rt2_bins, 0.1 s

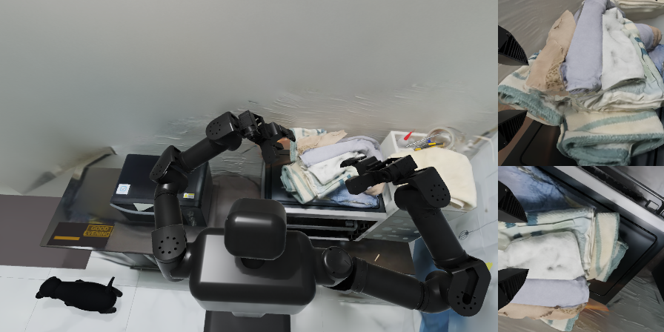R 341 -334 574, 43 26 -87, 73 46 50, 51. L 479 -122 557, 28 -64 -72, -17 70 -69, 51. Camera -170 19 1421, 52 1 -85, 4 -100 2

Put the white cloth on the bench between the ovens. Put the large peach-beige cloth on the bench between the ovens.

0 128 128 128 128 128 128 121 130 127 129 130 128 128 120
